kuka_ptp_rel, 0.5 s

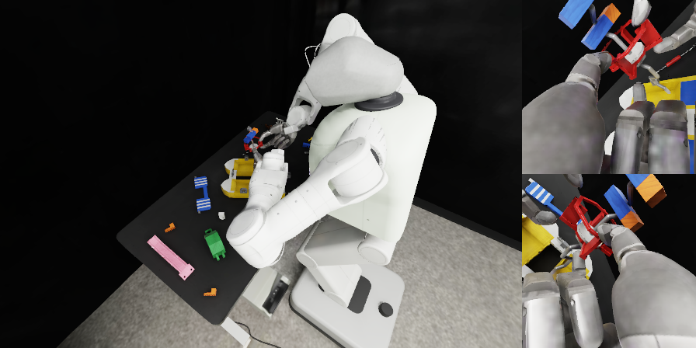R joints 136 -21 -68 120 94 -10 19, 416 -38 242, 52 83 -18, 10 15 98, 30, tips -46 -77 197, -45 -117 199, -24 -79 96, -4 -83 91, 16 -88 80. L joints 61 -53 6 121 58 -39 23, 407 23 234, 68 -73 5, -9 -15 -99, 42, tips -47 69 199, -47 122 199, -25 76 100, -5 79 94, 14 83 85. Camera -22 656 935, 36 -57 -74, -84 -54 0

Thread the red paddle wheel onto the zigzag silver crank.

R: GRIP(14.4)
L: PTP_REL {A1 -0.51, A2 1.43, A3 1.08, A4 -1.16, A5 -0.23, A6 -0.83, A7 -0.37}
L: GRIP(40.8)
